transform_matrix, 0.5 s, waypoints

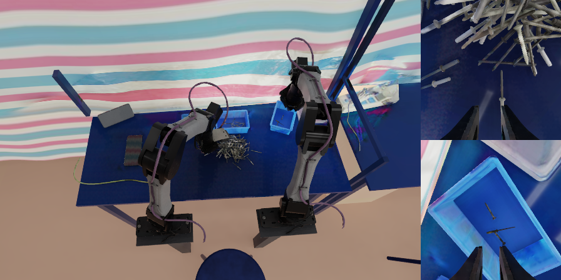R 437 -309 103, 15 -4 -99, -85 -51 -11, 13. L 300 52 35, 4 -2 -100, -92 -38 -3, 17. Camera -172 44 973, 48 -1 -88, -6 -100 -2
right matrix: 0.499 -0.853 0.150 0.437 -0.859 -0.510 -0.045 -0.309 0.115 -0.107 -0.988 0.103; gripper: 0.013
left matrix: 0.381 -0.924 0.037 0.300 -0.924 -0.382 -0.025 0.052 0.037 -0.025 -0.999 0.035; gripper: 0.017

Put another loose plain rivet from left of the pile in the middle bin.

right matrix: 0.505 -0.842 0.192 0.444 -0.852 -0.522 -0.049 -0.305 0.142 -0.139 -0.980 0.113
left matrix: 0.379 -0.925 0.028 0.294 -0.925 -0.379 -0.024 0.049 0.033 -0.017 -0.999 0.029; gripper: 0.018
